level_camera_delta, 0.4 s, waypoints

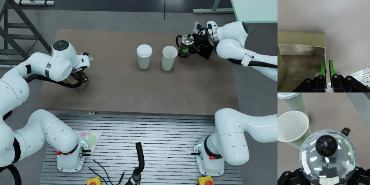R 284 1021 798, -71 67 20, 28 0 96, 73. L -333 1078 582, 0 100 0, 88 0 -48, 11. Camera 1164, 0 90 43, 100 0 0

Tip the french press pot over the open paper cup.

R499493497512500480483 L548502507500470500507
